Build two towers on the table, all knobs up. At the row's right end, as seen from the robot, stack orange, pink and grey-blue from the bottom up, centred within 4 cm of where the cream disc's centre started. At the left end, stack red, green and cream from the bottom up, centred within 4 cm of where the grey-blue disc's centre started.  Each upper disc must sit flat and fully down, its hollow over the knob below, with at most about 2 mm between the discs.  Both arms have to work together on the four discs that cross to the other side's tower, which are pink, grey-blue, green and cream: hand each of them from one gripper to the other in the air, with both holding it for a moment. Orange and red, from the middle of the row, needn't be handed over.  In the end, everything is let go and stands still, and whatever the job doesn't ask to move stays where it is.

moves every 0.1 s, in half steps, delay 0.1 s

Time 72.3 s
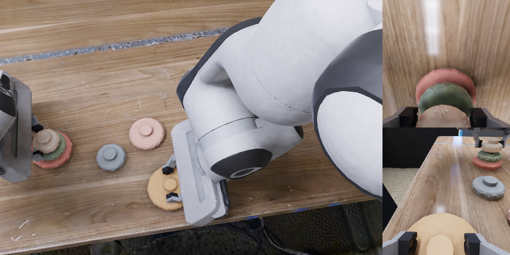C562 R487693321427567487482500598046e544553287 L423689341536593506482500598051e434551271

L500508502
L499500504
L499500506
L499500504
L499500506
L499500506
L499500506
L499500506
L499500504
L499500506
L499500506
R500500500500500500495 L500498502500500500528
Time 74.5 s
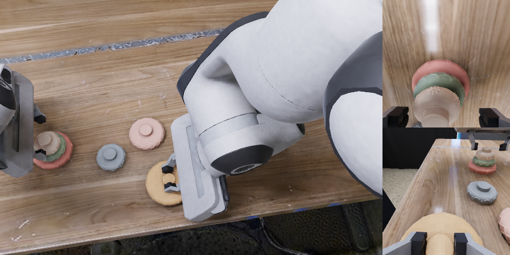C562 R487689323426566489483498599026e546551286 L426685344538592507482499598060e436550270

R597452525496498497506 L650470511497500504495
R638472539 L670478515497498504491
R663486549494500501500 L675482520499496504494
R676492555494500501500 L657486522499496504508
R679494557494500501500 L636490523
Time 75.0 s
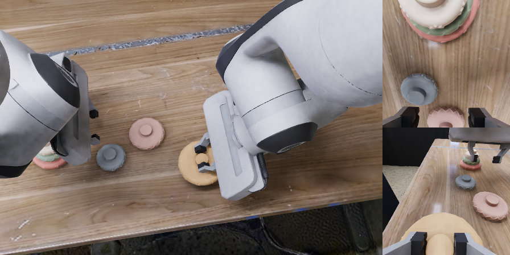C562 R503683330427568490483497599026e553545282 L452684348538592505484501599048e444549270

R674492557494498501500 L598492519
R669492558494496501500 L568492520
R655492560496496501500 L534490519
R644496562496496501500 L514486516
R618506552494494501500 L502484512
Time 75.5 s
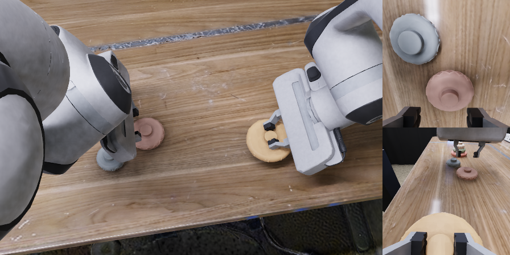C562 R540681343427568491485497599026e566545287 L472685350537593505485501599045e451551273

R597518543494494501500 L500482510
R563544528492492499500 L500482510
R540564518492492499500 L500482510
R519572507492490499500 L501482508
R510574501492490499500 L501486504
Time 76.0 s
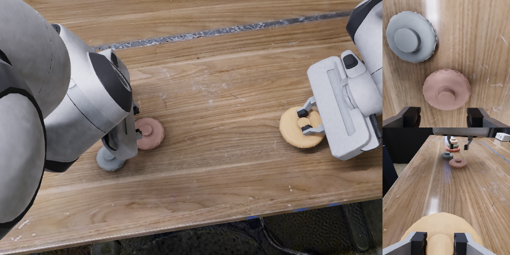C562 R555683350427567492486497599026e571549292 L472685351537593505483501599045e452551273

R506562503494492501500 L500488500
R503548505496494501500 L501490496
R503530507 L499492494
R503518507 L499492494
R501510506 L497492493
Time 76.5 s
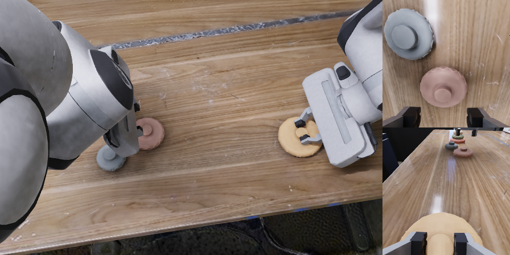C562 R556692349428568488483499599026e570555298 L473684352537593506482501598045e452551273

R501508506 L497494493
R501508504 L497496491
R501508504 L500498490
R501508504 L500500490
R502508502 L501500494
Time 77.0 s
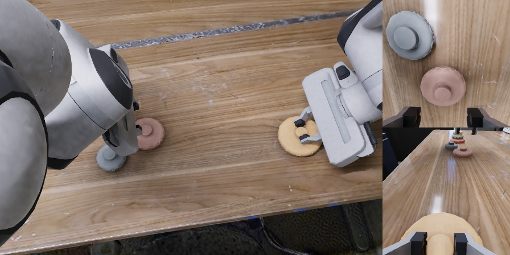C562 R556692350428568488483499599026e570555298 L472683352536593507482500598045e452551272

R502506502
hold
hold
hold
hold
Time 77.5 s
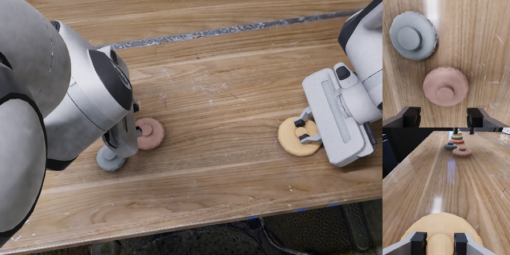C562 R556693350427567487483500599026e571556300 L472683351536593506482501598045e452550272

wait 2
R500498498500500498521 L510518503
R500496500500500498521 L519534505
R500496500500500498514 L527552506
L531568509
R514484502 L525574512
R528470502 L518572517
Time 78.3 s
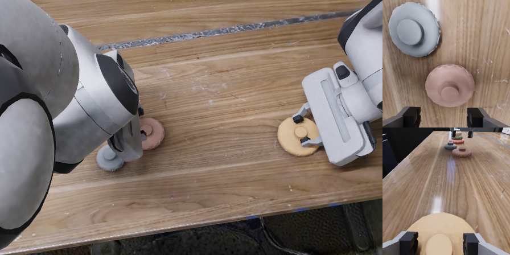C562 R556693351427567488483499599044e571556300 L475686350536593504484502599045e453552273

R546452505 L511556522
R560436507 L509540524
R556434506 L507528523505498497500
R546440505 L507522523505498497500
R524458500 L507522521505498497500
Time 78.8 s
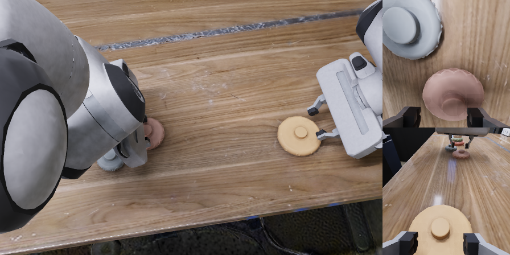C562 R563688352427568487481498598044e573554297 L476691350535594504483503599045e453555277

R509474495 L507522519505498497500
R501486492 L506522517
R500490490494502501500 L502520512
R500490490494502501500 L501514508
R499490492 L497504504
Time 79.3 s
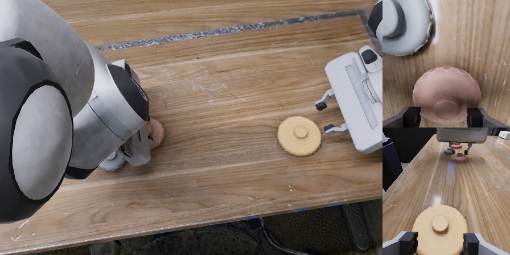C562 R566684353427567488482499598044e575552295 L477694352536593506482501598045e453557279

R501492494 L498496502
R501492496 L498494500
R501494496 L500494498
R501496496 L501496496
R499500494 L501496496
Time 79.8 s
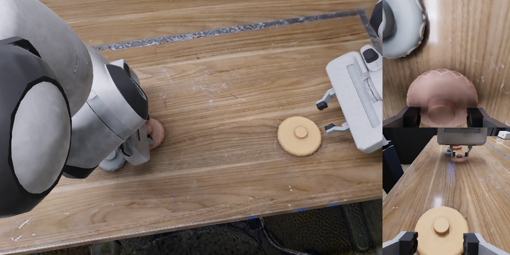C562 R566683353427567487483500599044e575552295 L477695353537593506482501598045e453558280

R499502496 L501496496
L501496496
L501496496
L501496496
L501496496
R475498502502498498534 L501496496500500500495
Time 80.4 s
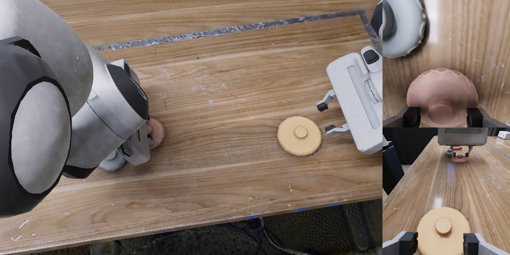C562 R566683352426566487483500599044e575551294 L477695353537593506482501598045e453558280

R451496503502498498534 L501496496500500500495
R402492503500500498521 L501496496500500500491
R364490506 L499496496500500500491
R333488509 L499496496500500500491
R321486509 L499498496500500500491
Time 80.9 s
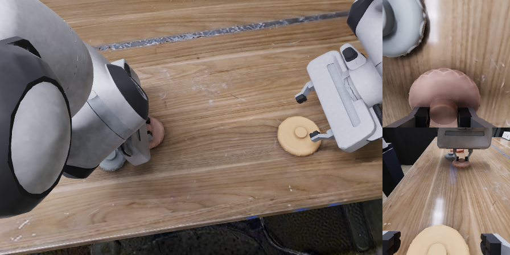C562 R553681352427567485481501598077e570550293 L477694353537593506482501598026e453558279

R321486507 L499476496500500500495
R327486508502506500500 L499456496500500500495
R349488510502506500500 L509434497500500500495
R365490512502508502500 L519420495500500500506
R398492517502508502500 L542428492
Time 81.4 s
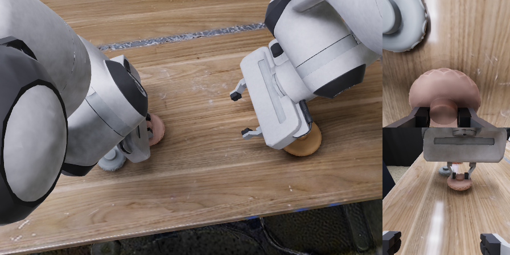C562 R520679351428568484479501598077e560548289 L478690353538592507483500599026e453556277

R424496521502508502500 L560442489
R456500524502508502500 L579460488495500505500
R478504523502508502500 L591474489495500505500
R489506523502508502500 L576484493495500505500
R491506521502508502500 L557488498497498506500
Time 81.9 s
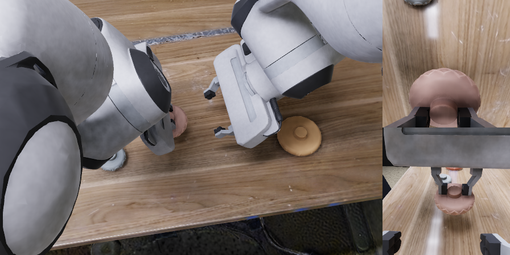C562 R509677351428568484479501598077e556548288 L491681352539592507483500599026e458550271

R491506521501508504500 L525492506499498506500
R491506521501508504500 L506494511499498506500
R491508517502506502500 L494496513
R494510513 L492496513
R495512507 L494496513
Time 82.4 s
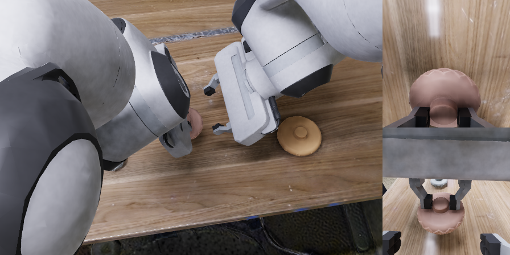C562 R508676353427567487482500598077e556548288 L497680350538592506483501599026e461550271

R497510504 L494496513
R500508502 L496496512
R502504502 L499498508
hold
R502496500
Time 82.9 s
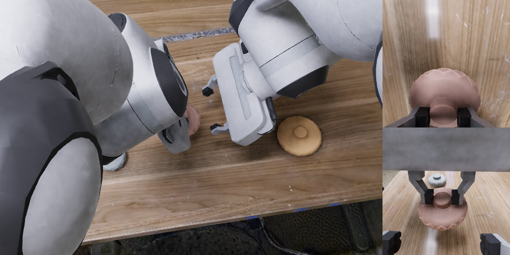C562 R508678354427567487483500599077e556550290 L496679352536593506482500598026e461550271

R502496498 L502502498
R500496498
R500496498
R500496498
R500496498
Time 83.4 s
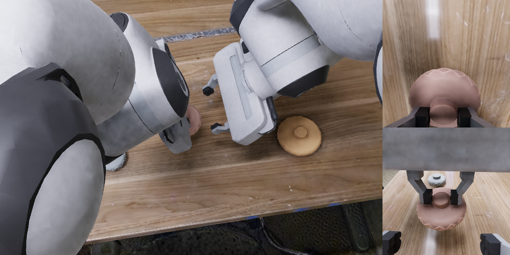C562 R508678354427567487483500598077e556550290 L497679352536593506482500598026e461550271

R500496498
R500496498
R485504494
R469514489
R457520487
R451528487
R457530489
R462530494
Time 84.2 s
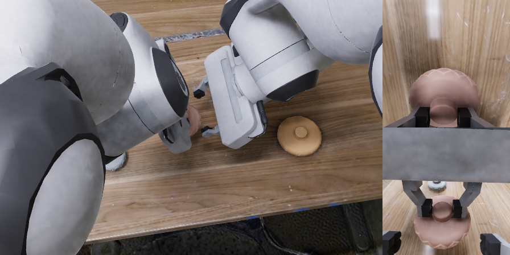C562 R503678353426566488483499599077e555550290 L497679352536593506482501598026e461550271

R476524500
R485520504
R493516505
R495514505
R495512505
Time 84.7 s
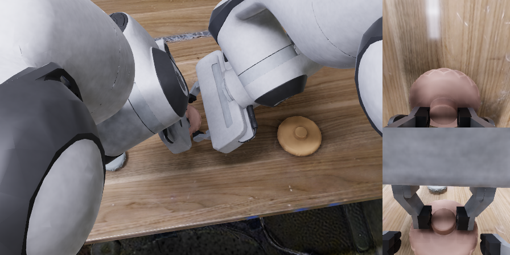C562 R499681351426566487483500598077e553552291 L497679352536593506482501598026e461550271

R495512505
R495512503
R498510502
R500506502
hold
hold
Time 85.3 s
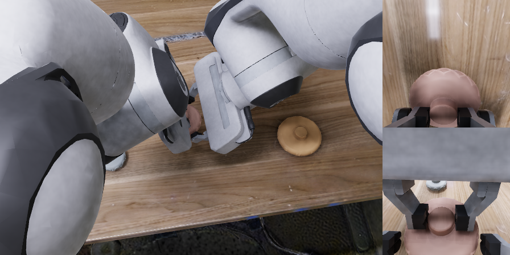C562 R498682352427567487482500598077e552553292 L497679352536593506482501598026e461550271

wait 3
R498498498
R498498498
R498498498
R500498498
hold
R500498498500500502495
R500496498500500502495
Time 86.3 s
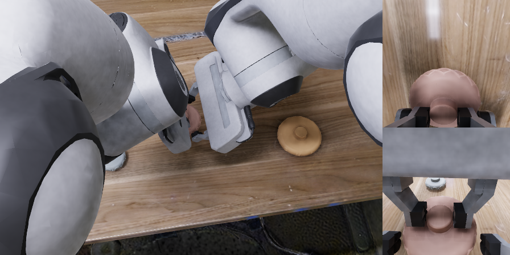C562 R498683352427568487483500598077e551553292 L497679352536593506482501598026e461550271

R500498498500500502491
R502498498500500500491
R502498498500500500495
R502498498500500500495
R502498498500500500495
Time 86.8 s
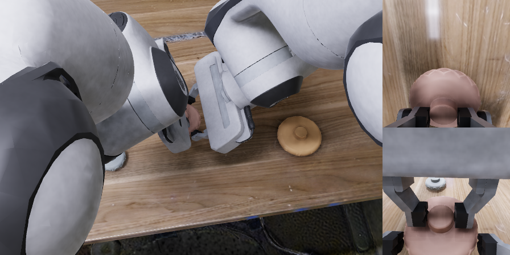C562 R498683352427567487483500599071e551553292 L496679352536593506482501598026e461550271

R502498498500500500506
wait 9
L500500500500500500515
R500496500 L500500500500500500515
L500500500500500500511
hold
R526498502 L490480500
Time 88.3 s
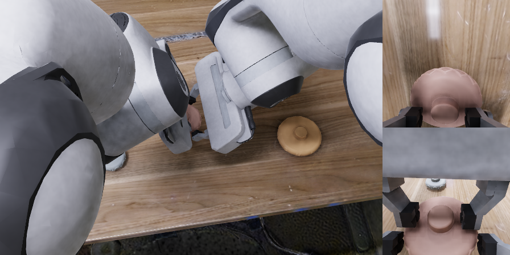C562 R499683352427567488483500598071e552553292 L497679352536593505483501599040e461550271

R552500506 L480460497
R603504501 L459452490500500500508
R644506495 L440446483502500500508
R674510486 L408464468
R687510478 L384486450
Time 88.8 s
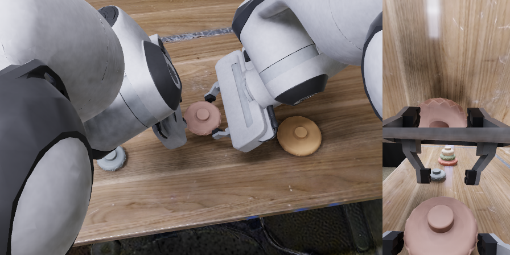C562 R512683353426567489484499599071e556552292 L493676353538593506482501598046e459549270

R688510474 L357510432
R684510471 L340524421
R662508474 L344524422
R643508477496496497500 L357520428
R609516488496494497500 L396508442
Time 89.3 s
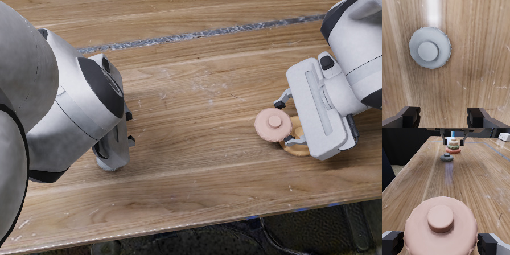C562 R545685350426566490485498599071e568550293 L469682346537593505484501599046e451547268

R583524496496494497500 L426498454
R549536511497494495500 L464488468
R525548522495492495500 L485482478
R511546524495492495500 L498480484
R505542521495492495500 L500480484
